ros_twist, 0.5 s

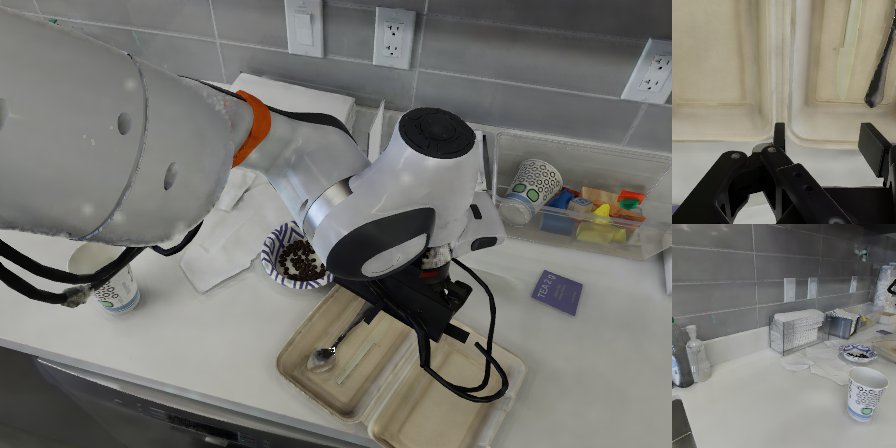R 435 -347 110, 12 -3 -99, 34 94 1, 58. Camera 26 -351 735, 63 19 -76, 28 -96 0

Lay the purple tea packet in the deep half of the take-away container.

twist: {linear: {x: 0.159, y: -0.228, z: -0.007}, angular: {x: -0.07, y: -0.21, z: 0.11}}
gripper: {position: 0.089}
